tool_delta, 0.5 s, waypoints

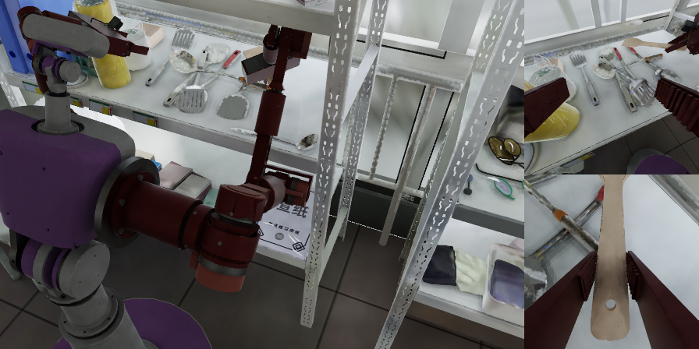R 25 802 1200, 0 81 59, 93 -22 30, 29. L -360 663 1165, 55 57 61, 72 5 -70, 92. Base. Head 0 46. Camera 867, 0 71 70, 100 0 0

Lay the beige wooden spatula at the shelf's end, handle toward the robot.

R416562478462491553471 L500500500500500500500 B500500500 E500500
